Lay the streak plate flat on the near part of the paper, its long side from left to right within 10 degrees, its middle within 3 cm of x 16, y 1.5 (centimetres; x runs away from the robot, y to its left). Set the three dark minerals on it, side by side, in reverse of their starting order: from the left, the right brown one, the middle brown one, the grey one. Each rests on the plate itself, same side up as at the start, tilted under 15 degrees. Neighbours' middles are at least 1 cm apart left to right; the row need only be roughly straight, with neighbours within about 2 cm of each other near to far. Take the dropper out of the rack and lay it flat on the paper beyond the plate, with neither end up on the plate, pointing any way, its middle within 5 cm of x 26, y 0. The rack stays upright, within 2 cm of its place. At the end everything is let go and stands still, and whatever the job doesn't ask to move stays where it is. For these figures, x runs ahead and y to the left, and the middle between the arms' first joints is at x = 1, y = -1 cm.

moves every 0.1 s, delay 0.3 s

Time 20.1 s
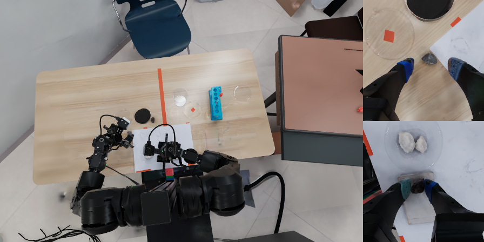C576 R478751273466594501504500600020e548690257 L441748298526588540583501444051e425685226

R500496499500499500531 L500500501
R500490500500499500531 L501500501
R497483509500502501525
R495481519500505502507
R492487533501507503500
R490496538501508503500 Le494496502
R490501539501509503500 Le493495503
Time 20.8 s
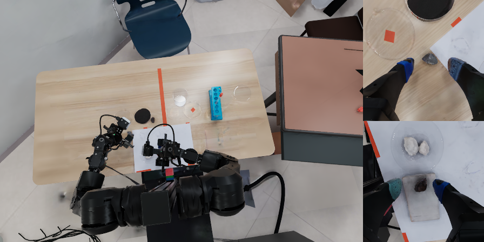C576 R477746275465594501505501600049e547690258 L440748299525588540583501444051e425685226

R490503539501509503500 L498500501
R490503539500509503500 L499499502
R490503539500509503500e480498510
R495502527500507502500e487499506
R495503525500506502500
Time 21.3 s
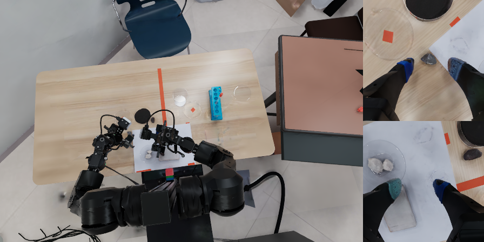C576 R472746292461592507519500598049e541689263 L441748298526588539583501444050e424684227

R494503526501506502500
R493501528501507502500
R495501523501506502500 Le495496502
R498501516500504501500 Le494496502
R498500513500503501500
